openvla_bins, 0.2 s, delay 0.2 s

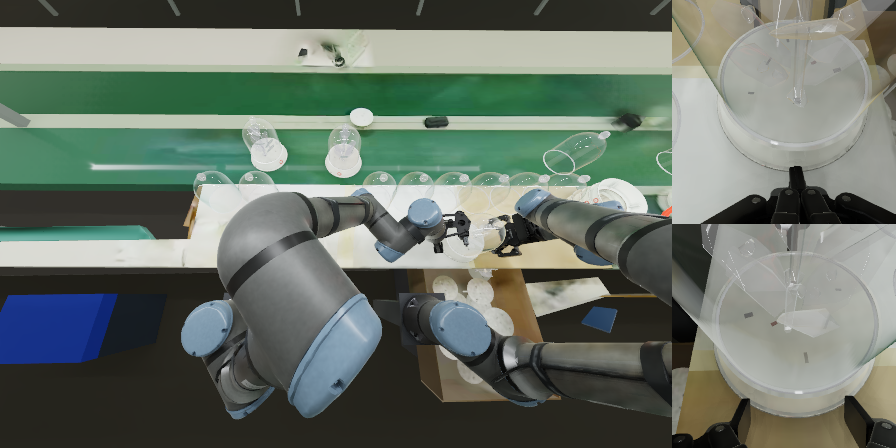R 546 63 766, -54 28 80, 0 -94 33, 76. L 380 59 757, 52 29 80, 0 94 -34, 0. Camera 755, 1 -33 -94

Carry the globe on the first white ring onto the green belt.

127 128 127 128 128 128 219 129 128 127 128 128 128 0
